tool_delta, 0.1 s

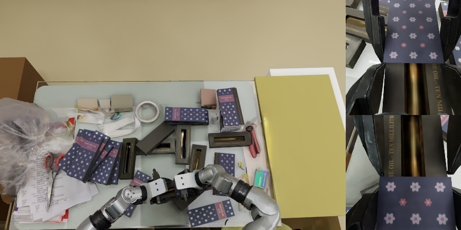R 28 1035 149, -62 77 -16, -22 2 97, 61. L 2 1019 144, 82 55 19, 22 0 -97, 52. Camera 1117, 1 92 38, 100 -1 0

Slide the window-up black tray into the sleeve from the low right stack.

R501500500500500500494 L503502512500498501499
